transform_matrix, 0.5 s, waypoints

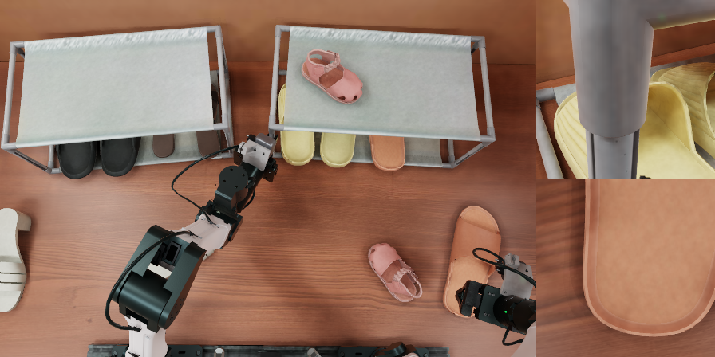R 135 -436 119, 15 3 -99, -28 -96 -7, 92. L 495 0 125, 87 -47 -14, -47 -88 0, 12. Camera 152 6 969, 28 0 -96, 1 -100 0
right matrix: 0.947 -0.283 0.153 0.135 -0.290 -0.957 0.029 -0.436 0.138 -0.072 -0.988 0.119; gripper: 0.092
left matrix: 0.122 -0.471 0.874 0.495 -0.064 -0.882 -0.466 0.000 0.990 0.001 -0.138 0.125; gripper: 0.012

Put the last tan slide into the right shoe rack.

right matrix: 0.945 -0.285 0.163 0.132 -0.280 -0.959 -0.051 -0.457 0.171 0.002 -0.985 0.138; gripper: 0.093
left matrix: 0.123 -0.471 0.873 0.495 -0.063 -0.882 -0.467 0.000 0.990 0.002 -0.138 0.125; gripper: 0.000
